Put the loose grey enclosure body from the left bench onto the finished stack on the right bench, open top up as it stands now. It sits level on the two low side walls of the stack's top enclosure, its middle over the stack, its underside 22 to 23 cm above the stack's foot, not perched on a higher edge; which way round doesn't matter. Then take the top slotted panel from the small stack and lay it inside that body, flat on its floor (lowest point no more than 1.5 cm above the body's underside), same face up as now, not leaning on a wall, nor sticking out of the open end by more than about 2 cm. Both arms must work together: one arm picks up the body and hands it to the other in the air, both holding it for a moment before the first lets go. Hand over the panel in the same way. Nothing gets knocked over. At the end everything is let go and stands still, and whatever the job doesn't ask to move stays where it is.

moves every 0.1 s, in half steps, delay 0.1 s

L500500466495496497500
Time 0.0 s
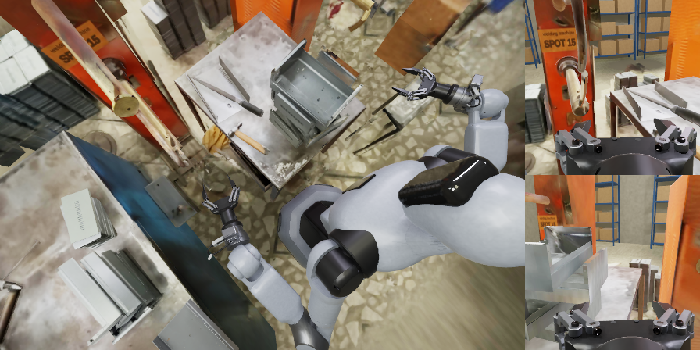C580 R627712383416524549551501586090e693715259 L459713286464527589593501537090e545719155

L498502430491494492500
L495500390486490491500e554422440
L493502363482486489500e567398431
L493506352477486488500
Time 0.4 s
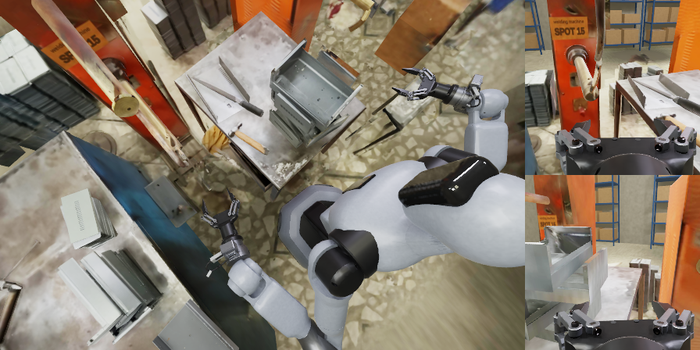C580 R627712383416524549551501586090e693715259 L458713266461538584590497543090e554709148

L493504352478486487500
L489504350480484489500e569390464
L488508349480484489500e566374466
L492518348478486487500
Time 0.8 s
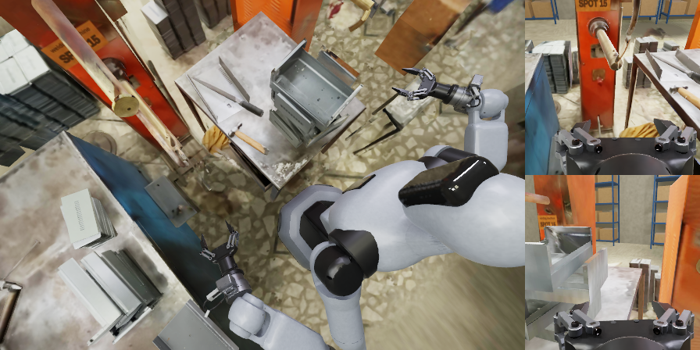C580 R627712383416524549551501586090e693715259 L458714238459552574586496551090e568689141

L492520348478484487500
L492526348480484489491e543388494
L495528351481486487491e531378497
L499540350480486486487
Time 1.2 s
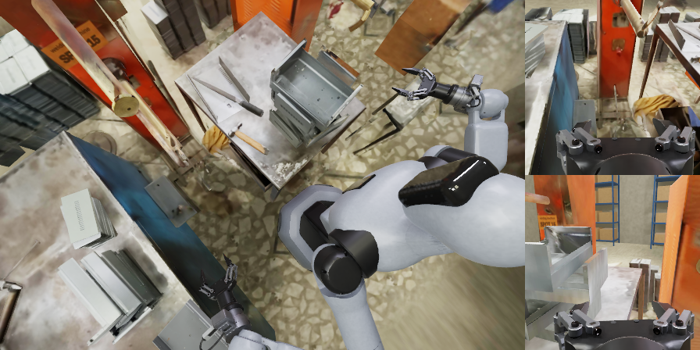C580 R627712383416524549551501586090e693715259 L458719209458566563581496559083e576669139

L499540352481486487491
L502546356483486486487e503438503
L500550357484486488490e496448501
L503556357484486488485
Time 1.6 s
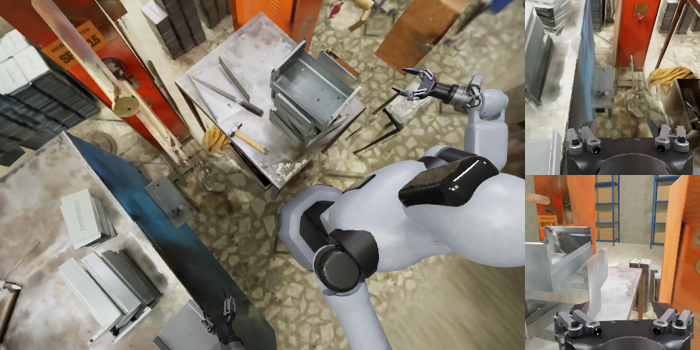C580 R627712383416524549551501586090e693715259 L458727180459576550575497566068e578656139

L504556361484488488489
L505556366484488488485
L502554368484488488490e477508491
L503544397488490489489e482520492
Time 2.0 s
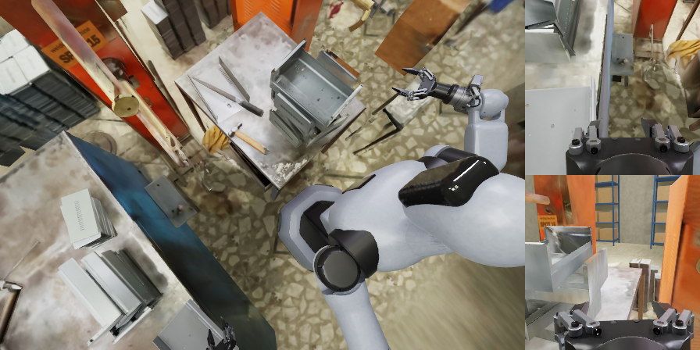C580 R627712383416524549551501586090e693715259 L459739153463585537570499572051e575653138

L498530425493492495494
L500516463
L499506487
hold
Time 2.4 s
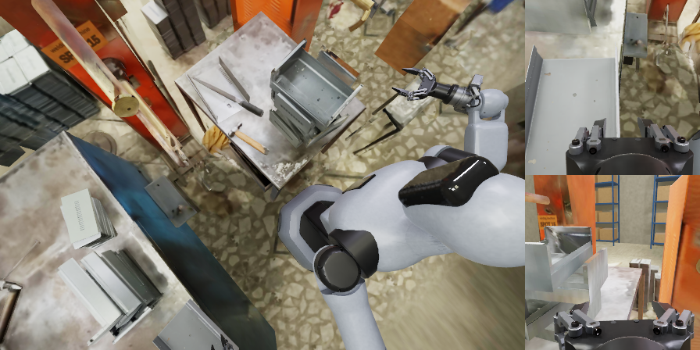C580 R627712383416524549551501586090e693715259 L459742143463587533567500574046e572655137

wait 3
L497516503502500499494
L495530504500500500494
L491548505500500500485
L490558506500500500488
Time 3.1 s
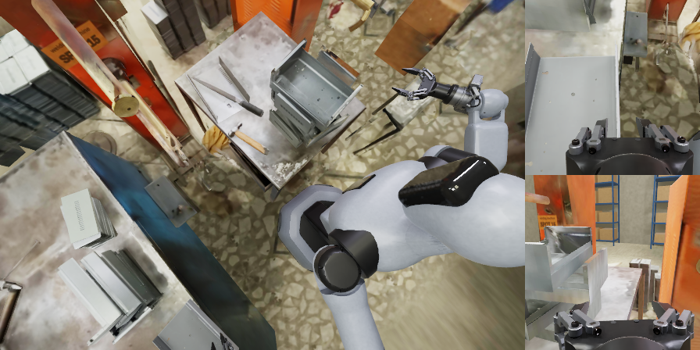C580 R627712383416524549551501586090e693715259 L458748144464587533567500574037e571658137

L488562508500500500483
L490560506500500500489
L491548505500500500489
L493534504500500500494
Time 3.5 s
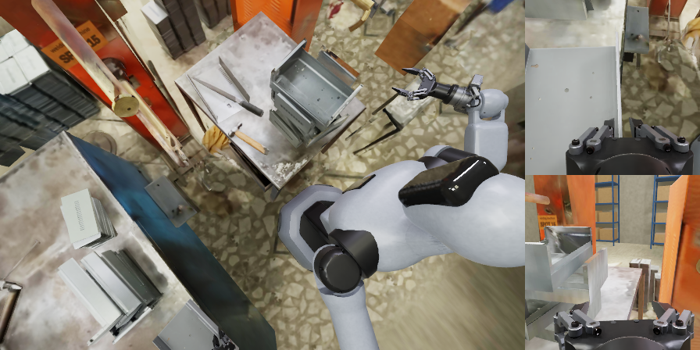C580 R627712383416524549551501586090e693715259 L456759146464587534567500574020e568663136

L494516500500500500480
L497506500500500500483
L499502498500500500492
hold
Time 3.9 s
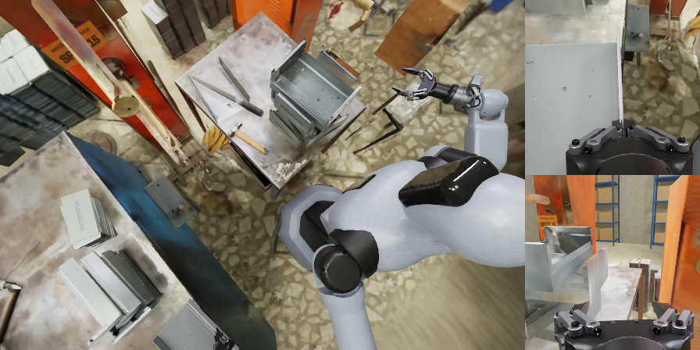C580 R627712383416524549551501586090e694715261 L455761146464587534567500574003e567665135

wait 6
R473464508505492496500 L511490504
R447430515510484494500 L522480507
R415390521516474491493 L539462514
R401376523518470490493e557446639 L541448517
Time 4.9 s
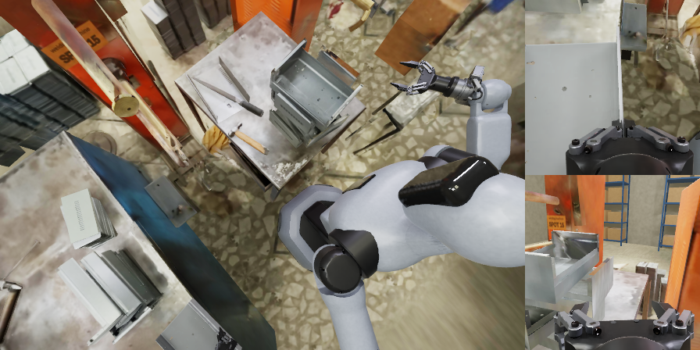C580 R618700386413525542542496591089e698711273 L460759147465587534567498574003e571662137

R386372512521468487490e552426648 L546440529500504503497
R381388500518468487494 L548440537500506503497
R371396485515466490492 L547446560500512503497
R367406475512468490494 L544452575501518504497
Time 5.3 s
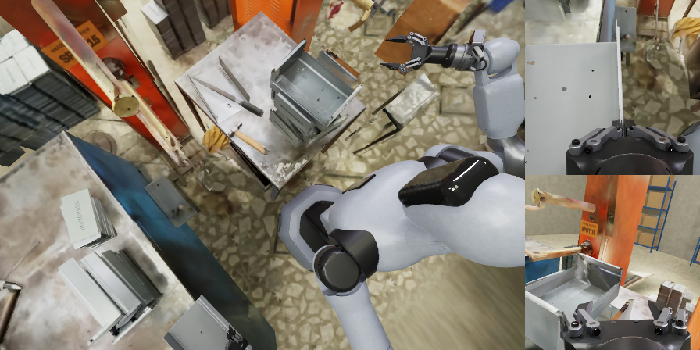C580 R592675386407528523518481596078e705696302 L471749154466587535570498572003e581656140

R363424458511468488492e498382632 L540458595501524504497
R359434448509468486494e484366625 L537464600500526506497
R360456433508468485492 L532466607500530506497e525506513
R362468424508468485495 L531468608501532504497e518516508
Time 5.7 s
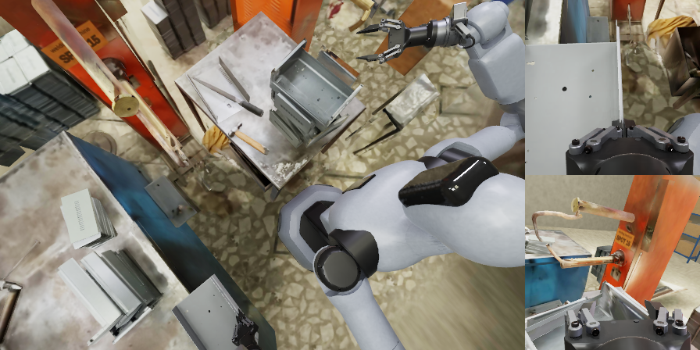C580 R563660375406535504494474596070e701673329 L480743174472587542582498557003e587652144

R365484408507468483493 L524468609502534506497
R369494402507470483495 L524470609502536506497
R377512392504470483493 L521472612502540506497
R385526386504470483495 L518474612502544506497e460526479
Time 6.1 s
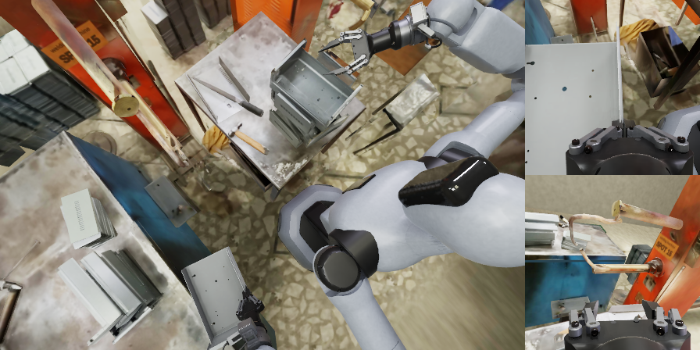C580 R536658354412545484470472591062e686648347 L485739195482585549593499536003e585654142

R395540379503472482493 L515476612502546506497e444536472
R404548374503474482494 L508474613504546507497
R417560371503474482493 L509476611504548507497
R426568366503474482495e370420521 L511476610504548505497
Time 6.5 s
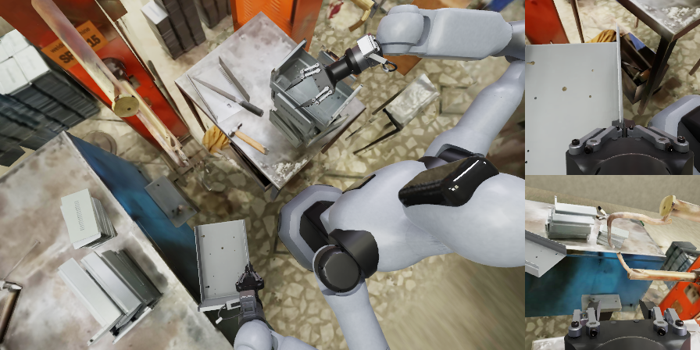C580 R515668328423556469449476583055e662629357 L488735217497584554600502504003e571659137

R439578365504474480493e366426510 L514478610504546505497e380530475
R450586369506476479495 L512478611505546506497e369532484
R462592368504478480492 L512476611505546506497
R473596365504476480494 L512476609504546507497
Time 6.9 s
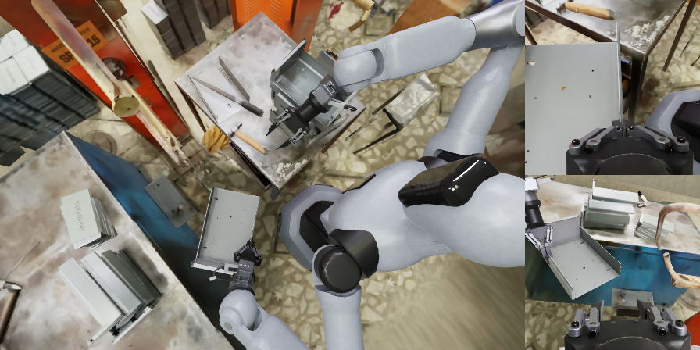C580 R504685301438567459433482572047e634617358 L491732239513583554596504471003e544662134

R485602364503476479491e358472477 L513476603504544505497
R491602368503478479494e356478466 L510478597504540505497
R494584399504484483493 L502482572504530505497
R496564422504488489500 L501484552504522505497
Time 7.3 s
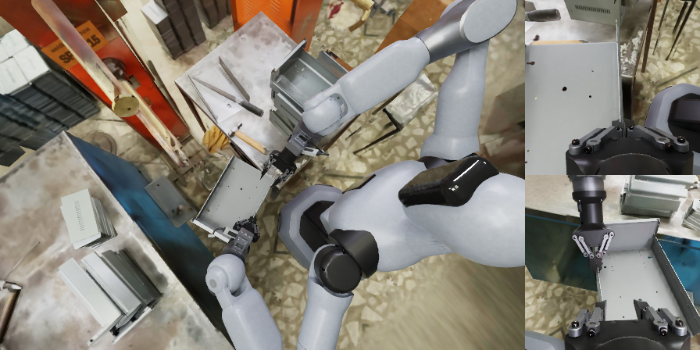C580 R502705274455576453421491560038e610613354 L494729257526582550584506446003e518663138

R494530463502494496500 L495490528503510503497
R499508487 L496492514
R497498503 L495494504
L497494505
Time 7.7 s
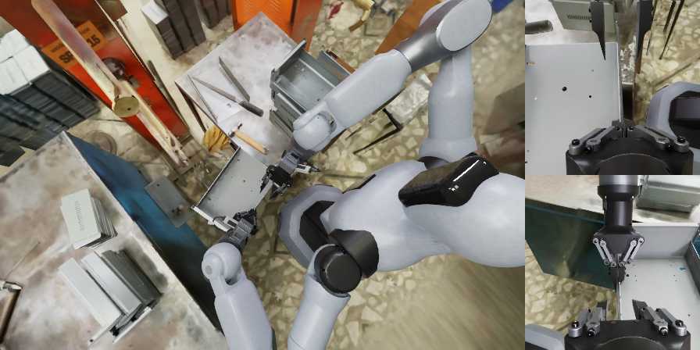C580 R502709269458577452419492558036e601614352 L494728260528583549581507442003e511663141

L497494505
L497494505
L497494505
L498496501
hold
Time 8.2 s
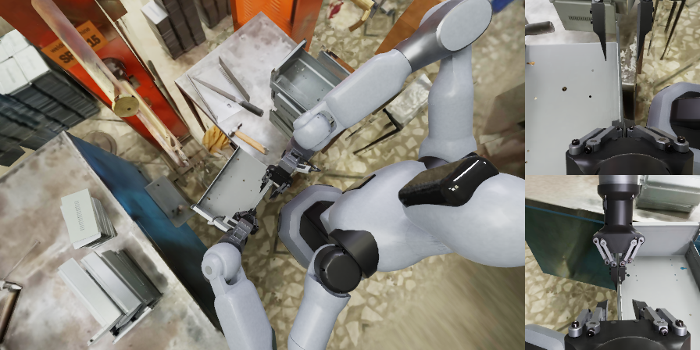C580 R502709270458577452419492558036e601614352 L494728261528582550581508442003e511664141

hold
hold
R497514497
R495528497
R495550494500500497488
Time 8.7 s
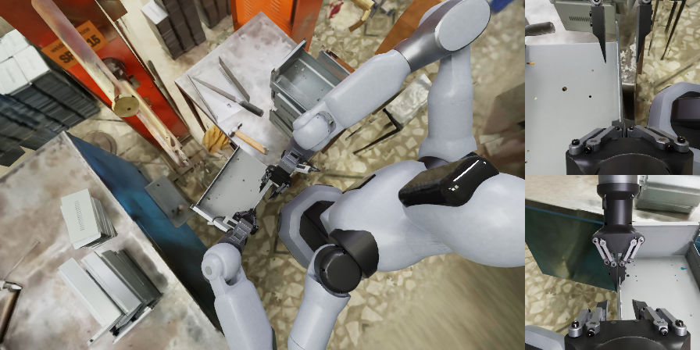C580 R501711269457577452419491558036e599615353 L493727261527582550581508442003e511664141

R493560492500502497488
R493564492500502497485
R493562492500500500490
R495548494500500500491e476546515
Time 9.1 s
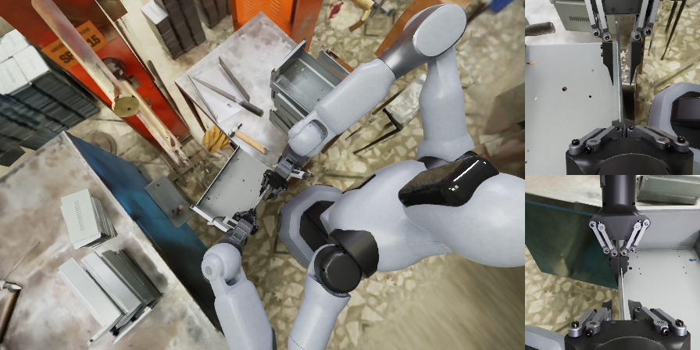C580 R499722268457577452419492559019e594621354 L493727261527582550581508442003e511664141

R499538496500500497495e483544517
R497516497499500498483
R497504500500500500484
R499500498501500502492
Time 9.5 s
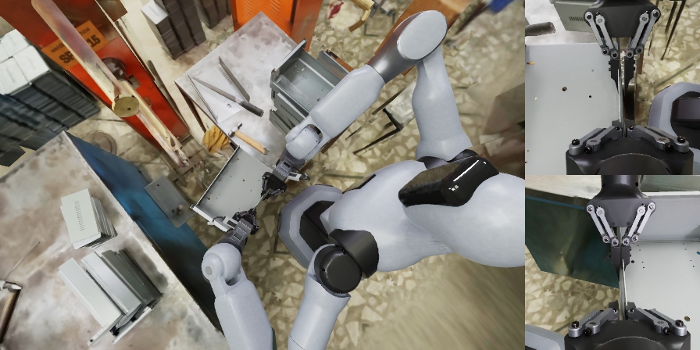C580 R499727268458577452419492559003e591627355 L494727261528582550581508442003e511664141

hold
hold
hold
hold
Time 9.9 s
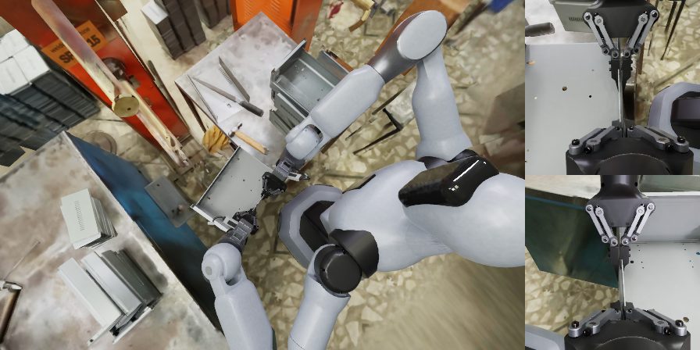C580 R499727268458577452419492559003e591627355 L494727261528582550581508442003e511664141

hold
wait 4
L500500503500500500517
L500500503500500500517
L500502500500500500514
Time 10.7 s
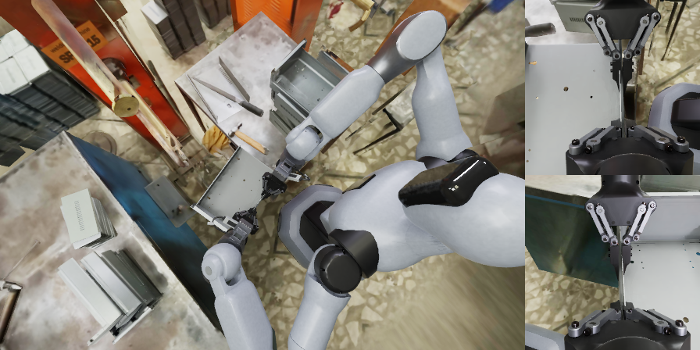C580 R499728267458578453419492558003e591627355 L493727261527582550581508442016e511664140

R496496501 L502504496
R494494502 L502504496
R494494502 L502504496
R495496504
R494496502 L496470483506492498500
R497498503 L488438468512484495500
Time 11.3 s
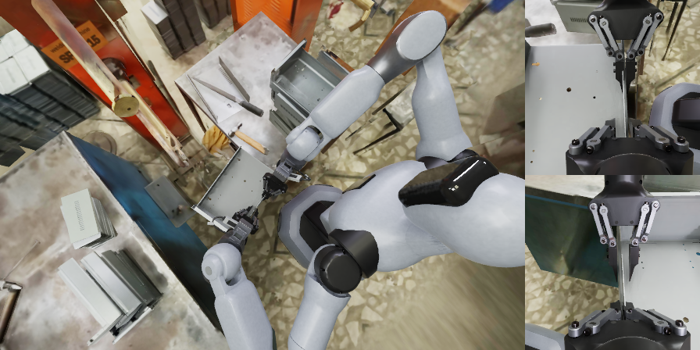C580 R499727267458577452419492558003e591627355 L494725259528581552582508444019e516665139

L475402453521476497500
L469382443526470496500
Re501514507 L445388431532470509500e645520480
Re502514509 L431402427535474525500e642520493
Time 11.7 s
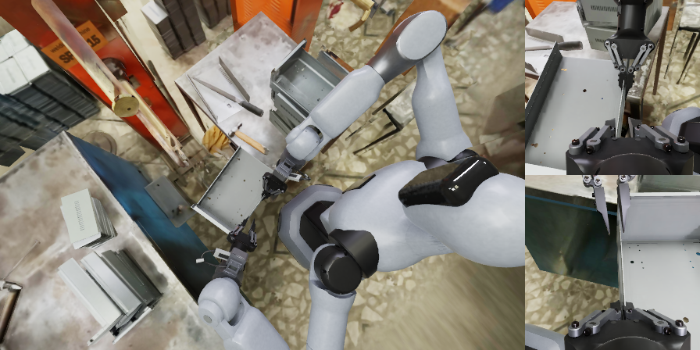C580 R499727267458577453419492558003e592626356 L488704248518569570591516461019e538671135

R518474508499502498497 L423440429533480538500
R534448521499506498497 L420468442531488548500
R551412535499510498497 L421484449529490549500e577560521
R567396540499510498497 L421486449529490549500e564558524
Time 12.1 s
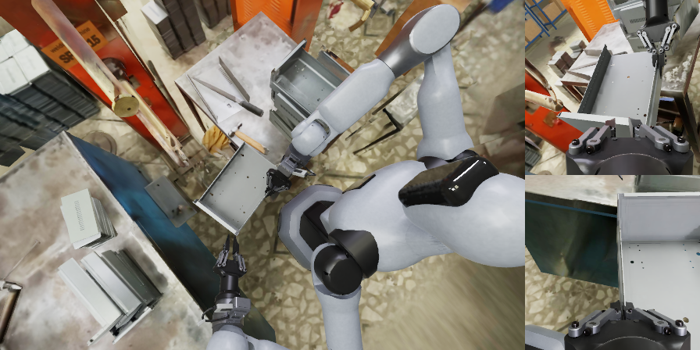C580 R505718272457577453422494562003e603622357 L472695236490553584582552477019e558682137

R573390548499510498497e636426488 L415494454526490549500
R573394553499510498497e641426473 L406498462525490550500
R573408572500510500497 L391510481522488550500
R573420587500510500497 L374520493519484550500
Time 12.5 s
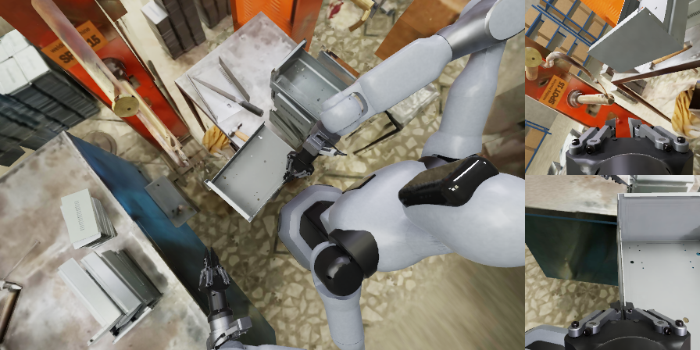C580 R520695282455577454426496567003e631612355 L452696227467531589557582492019e562699144

R572440601498510501497e646504476 L372530521511482543500
R570452608497508503497e637512471 L372538539505482536500
R568468621497508503497 L381540561501484528500
R562476626494508502497 L382546565498482523500e425582576
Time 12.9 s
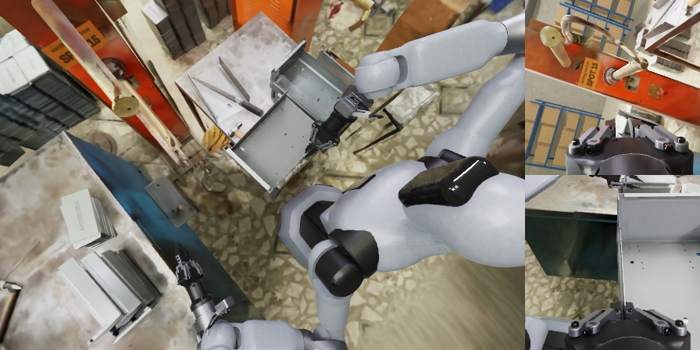C580 R536685303452575455428496570003e658615351 L426705233448518583533594500019e551720157

R559478629494508502497 L387546571496482520500
R559478626494506502497e575544483 L387548571496482520500
R561476628495508504497e562540480 L389548570494482518500
R560478630495508504497 L389550570495482515500e428524552
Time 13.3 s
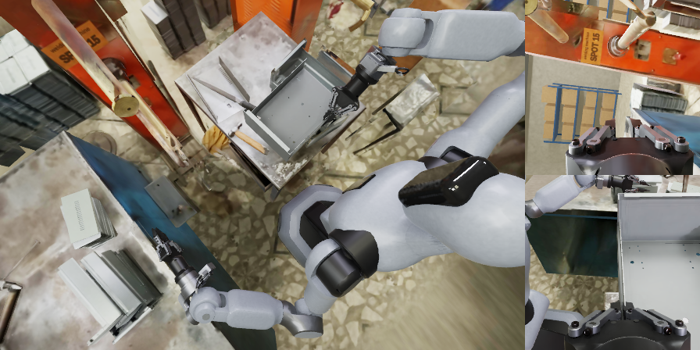C580 R549681328450573454430497571003e674625349 L402716246434514574518598498019e537732171

R561482628494508505497 L388542563492478509500e425512542
R561486625493508504497 L391544555490474504500
R552514603494504502497 L395528544489470496500
R544540584497498500497 L398520533488468489500
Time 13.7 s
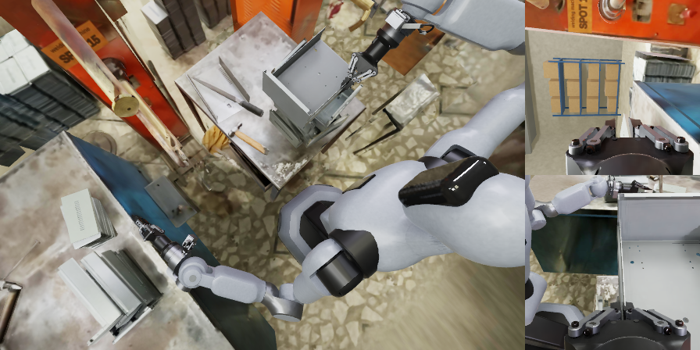C580 R561679351446570453431496572003e681632348 L379725255420517557517598494019e522736182

R537560555496494498497 L413500522488468486505
R528562544496496498497 L427496513490468482505
R522550528497496497497e490494506 L436490508491470481506
R517538520e490488504 L440488504493472480500e418468542
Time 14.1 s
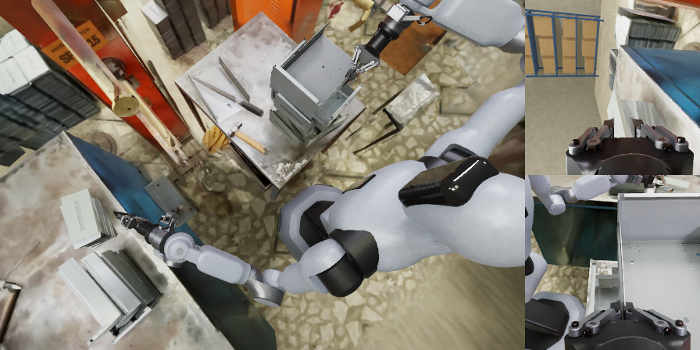C580 R568691361450570450427497568003e680634349 L363726257412532534531595491024e506734194

R505516509 L442488503491472481500e415460542
R500504503 L442490500490472482500
L454494502494478484500
L464494502496484490500
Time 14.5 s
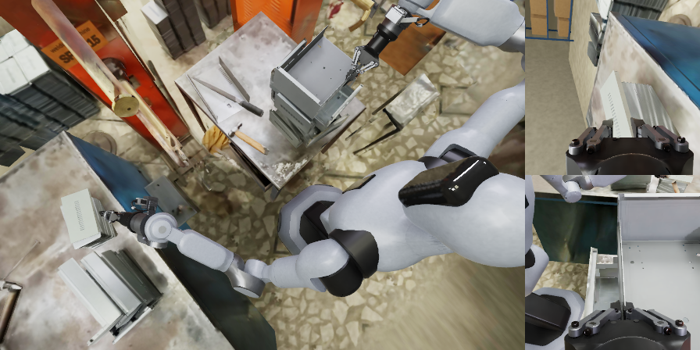C580 R569693362450570450427497568003e680633349 L353725257412546515545589494026e492727202

Re492484499 L479496500498492494500
Re492484499 L493500501
L497498497
hold
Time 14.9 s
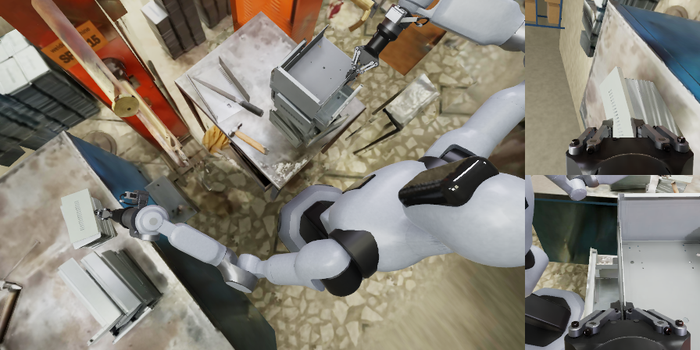C580 R569693362450570450427497569003e679631349 L350724257413548512548588494026e487725206

hold
hold
hold
hold
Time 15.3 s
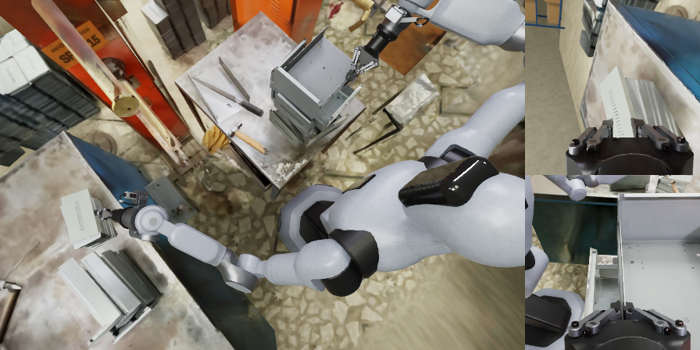C580 R569693362450570449427498569003e679631349 L350724257413548511548588494026e487724206

hold
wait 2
R500508500
R500514500
R500526500
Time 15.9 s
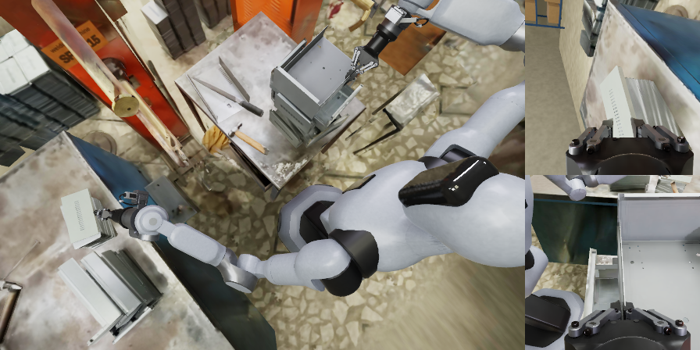C580 R568693362450570450427497569003e679631349 L350724257413548511548588494026e487724206

R501534502e491492502
R503536500e491490502
R504532499
R502522499
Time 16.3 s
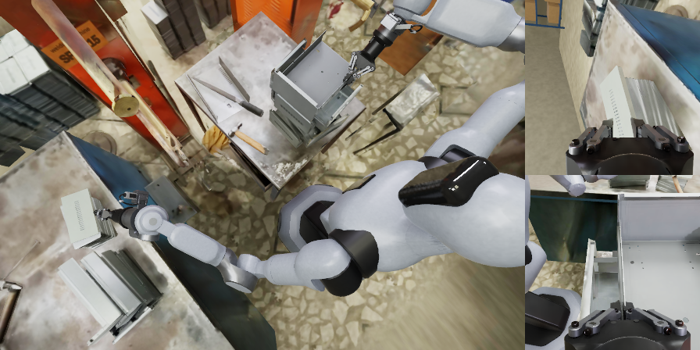C580 R568700362450570450427497569003e678630349 L350724257413548511548588494026e487724206

R502520499
R503512500500498500514
R503506500499498498513e494492500
R506508500499500498511e494492500
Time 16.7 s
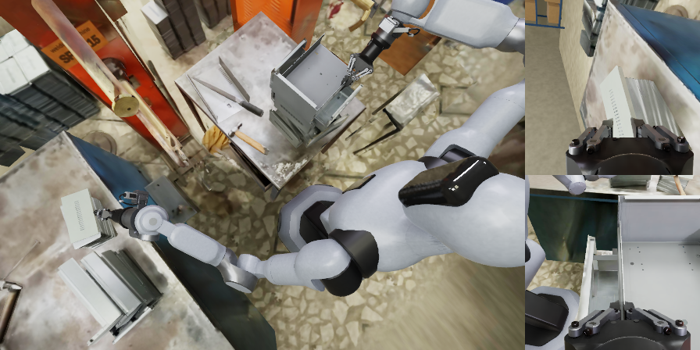C580 R567700362449569449427496568012e678630349 L350724257413548511548588494026e487724206

R508512501
R508512501
R507512499
R507510499
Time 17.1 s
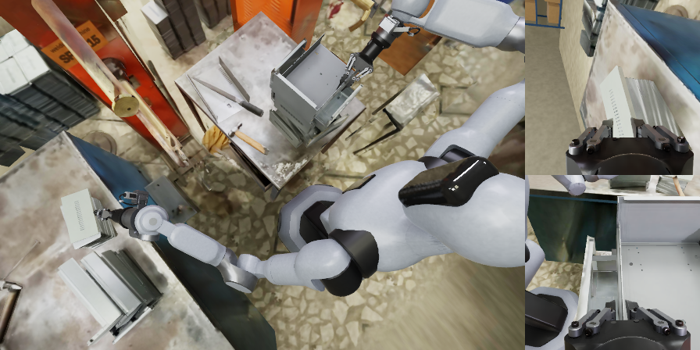C580 R568701362449570449427496568015e677629349 L350724257413548511548588494026e487724206

R504506499
R504504499
hold
hold
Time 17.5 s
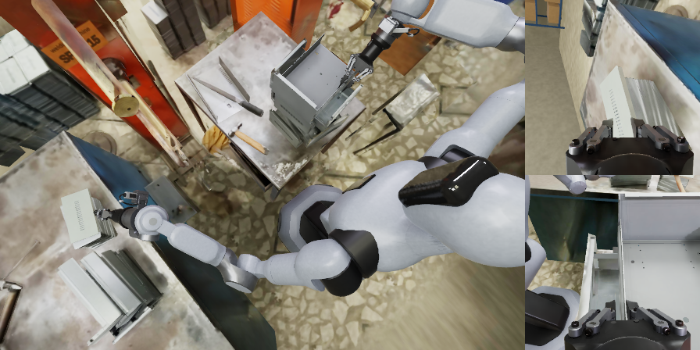C580 R568702362450570449427497568015e678629349 L350724257413548511548588494026e488725207

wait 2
R510468512500504500500 L489512509501500510500
R524436524500506500500 L476526518502500517500
R511400540511510509500 L468558533504500523500
R500382545520514514500 L458566540504500529500
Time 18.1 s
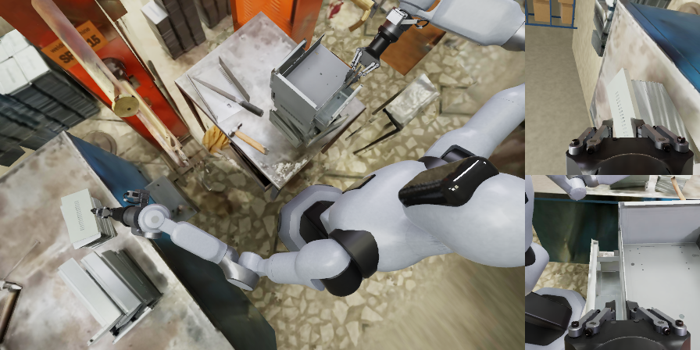C580 R572691366447570452430496571015e681630346 L345726260407535512535594496026e489727210

R459404523535510525500 L456566535503500521500
R423438503547506533500 L456552525502500514500
R412460481549502535505e533520477 L458526513501500507500
R411460477549502532505e525518483 L467520510
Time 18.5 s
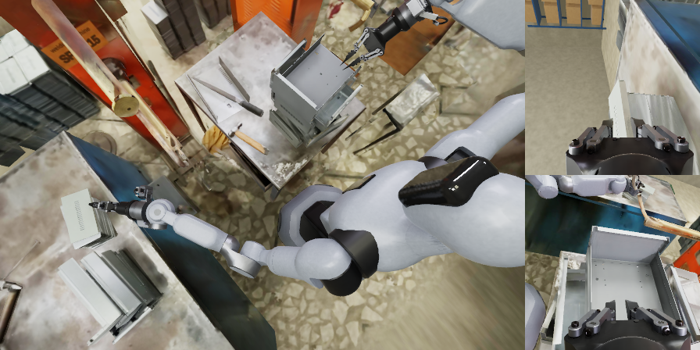C580 R559676370430568478440459569017e688633341 L336736265404523512523597498026e490728218

R412464475549502532506 L476506505
R412462475547500533500 L480502501
R414464474549500532500 L490500501498500501474
R412466475549502532500 L498500501500500500474
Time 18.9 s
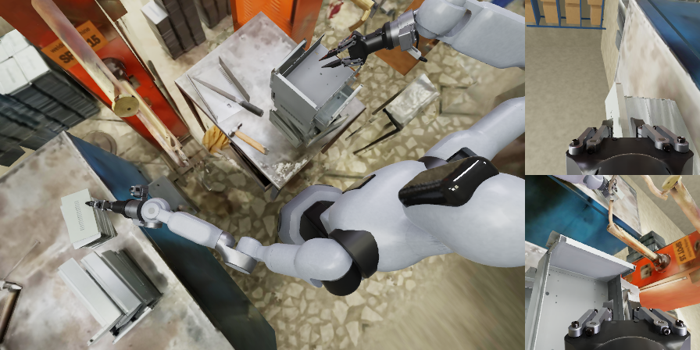C580 R541667368415552504456424549022e690634340 L332737266404523512523597498016e487726221

R413470473548500530505 L501500502500500500484
R414472474546500529505 L501500502500500500487
R414474477546502529505 L501500502500500500487
R415476476545502527500 L501500502500500500487
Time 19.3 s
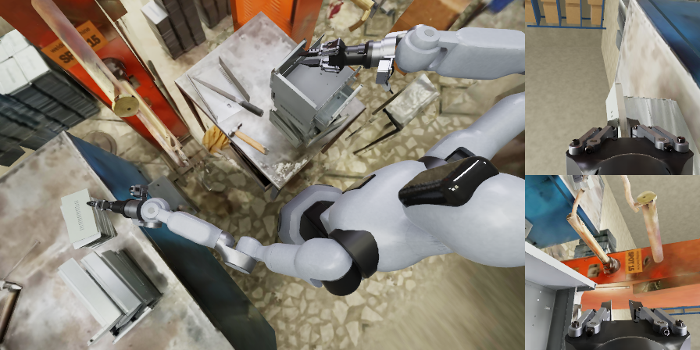C580 R522659366405525521479404518026e683628343 L332736266403523512523597497014e487726221

R432486477534500521500
R450492482524500516500e437478534
R475498493511500506500e467496520
R491504492
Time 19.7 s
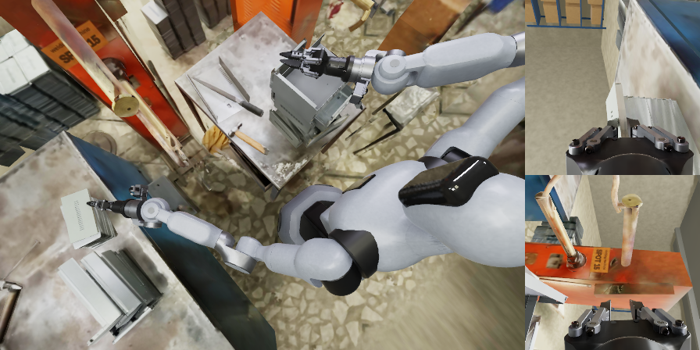C580 R512656363404509525490400500027e671621348 L332736266403523512523597498014e487726221

R497500497
hold
hold
hold
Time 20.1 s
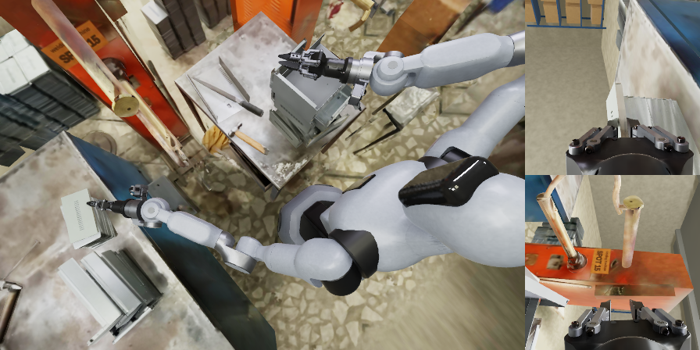C580 R512656362404510525490400500027e671621349 L332736266403523512523597497014e487726221

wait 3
L504484505501502504490
L506468510501504510490
L521442524502510517490
L532428533503516519489
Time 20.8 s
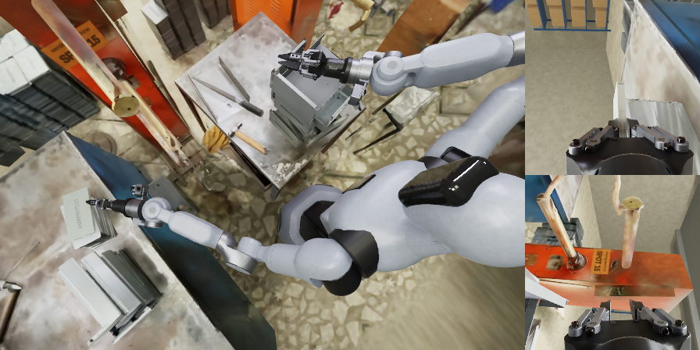C580 R512656362404510525490400500027e670621349 L334731269403518516517598497011e489728218

L564446553502536514489
L588466564497552508490
L615490541494548500490
L633492522496540495490
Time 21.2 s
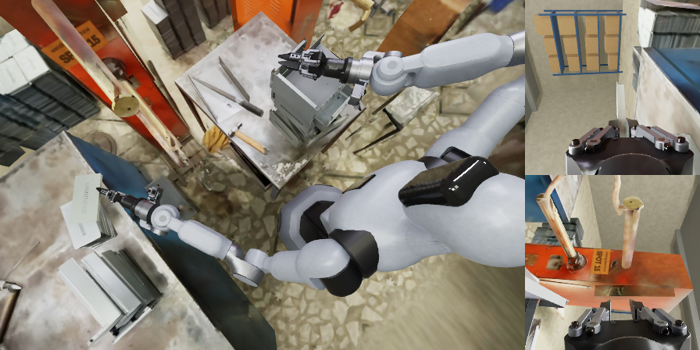C580 R512656362404510525490400500027e670621349 L352727281412515545513599492011e497731204

L643496509496532493490e562504388
L643500497498526491490e563496392
L645500496498524491490
L646504497496524490490
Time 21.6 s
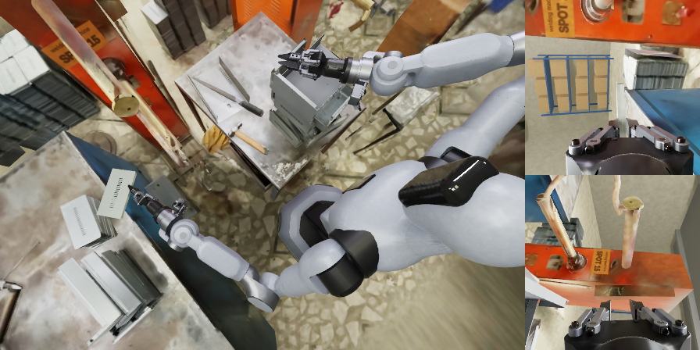C580 R512656362404510525490400500027e670621349 L381730282425523562519597487011e510732185

L648504499496524490490
L645504499498524489490
L646506500498524489490
L646506497498524489490e567468431
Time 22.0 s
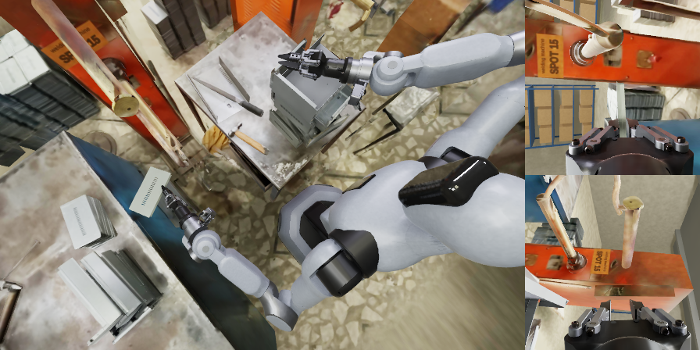C580 R512656362404510525490400500027e670621349 L412734282439531573526595481011e525730171

L646502503498524489490e563464435
L645500509496526490490
L644486526502526493490
L641476537505526493490
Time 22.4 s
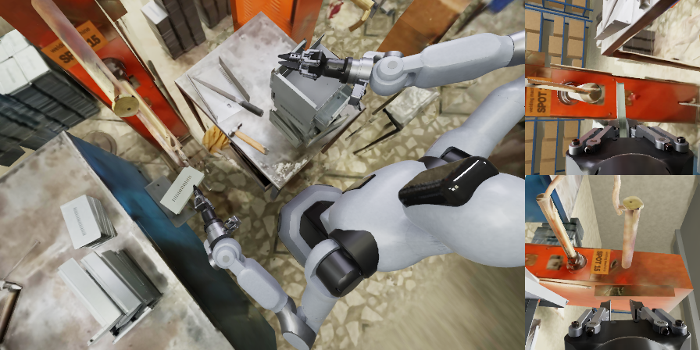C580 R512656362404510525490400500027e670621349 L441735284456537582530592475011e537725161

L632460557509526498490
L623448571511526501490
L607432587515524505490e479500503
L595422597517522507490e456510514
